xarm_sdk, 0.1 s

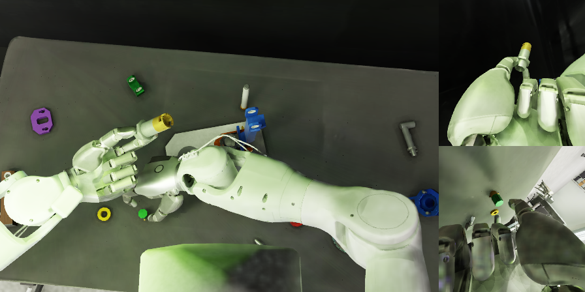R 325 167 57, -39 32 -86, -64 -76 0, 36, tips -53 -67 200, -50 -112 199, -29 -73 101, -9 -77 96, 10 -85 87. L 412 133 333, 33 -71 63, 6 -65 -76, 23, tips -44 80 195, -44 112 194, -23 80 98, -2 81 92, 15 86 84. Camera 175 2 1053, 28 0 -96, 0 -100 0
right.set_servo_cartesian([324.9, 167.5, 57.2, 179.9, 30.3, -40.2])
right.set_gripper_position(333)
right.move_thumb(-52.7, -67.4, 200.1)
right.move_index(-49.7, -112.0, 198.9)
right.move_middle(-29.1, -73.4, 100.7)
right.move_ring(-9.0, -76.7, 96.0)
right.move_little(10.5, -84.7, 87.1)
left.set_servo_cartesian([411.6, 132.8, 333.1, -50.5, -9.8, -162.9])
left.set_gripper_position(210)
left.move_thumb(-43.8, 80.0, 194.6)
left.move_index(-43.9, 112.1, 194.0)
left.move_middle(-23.2, 80.2, 98.0)
left.move_ring(-2.2, 81.1, 92.5)
left.move_little(14.9, 85.8, 84.0)

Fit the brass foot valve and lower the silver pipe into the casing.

right.set_servo_cartesian([319.4, 171.7, 37.4, 180.0, 30.4, -40.1])
right.set_gripper_position(302)
right.move_thumb(-52.2, -68.6, 199.8)
right.move_index(-49.7, -111.9, 198.8)
right.move_middle(-29.1, -73.3, 100.8)
left.set_servo_cartesian([411.5, 132.7, 333.2, -50.6, -9.8, -162.9])
left.set_gripper_position(0)
left.move_thumb(-43.8, 79.9, 194.6)
left.move_middle(-23.2, 80.1, 98.1)
